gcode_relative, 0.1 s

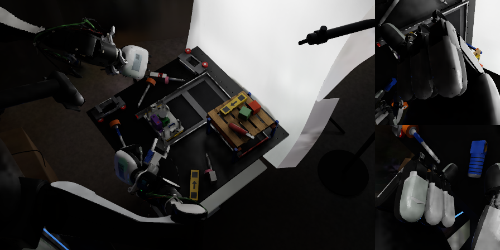R 268 -55 36, 37 17 -91, 44 -90 1, 39, tips 36 103 71, 38 39 77, 23 74 6, 39 72 -7, 54 70 -20. L 371 186 163, -29 19 -94, 79 -51 -35, 25, tips 36 -99 73, 36 -48 76, 19 -74 13, 34 -73 -1, 48 -73 -14. Camera 27 -540 1142, 33 39 -86, 76 -65 0

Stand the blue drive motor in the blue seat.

T1 G91 G1 X0.4 Y-0.1 Z-2.8 A0.0 B0.0 C0.0 S35.6
T2 G91 G1 X0.0 Y0.0 Z0.0 A0.0 B0.0 C0.0 S31.5
